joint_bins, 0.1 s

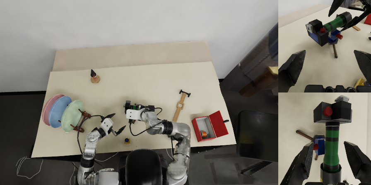R joints -80 -32 56 -19 18 83 34, 334 9 134, 51 30 -81, 86 -10 50, 52. L joints -6 39 12 -33 -28 44 -45, 281 112 131, 60 -72 -35, -76 -65 1, 84. Camera 29 24 1023, 43 -3 -90, -3 -100 1

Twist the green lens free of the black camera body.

129 128 127 128 128 128 128 157 128 128 128 128 128 128 128 255
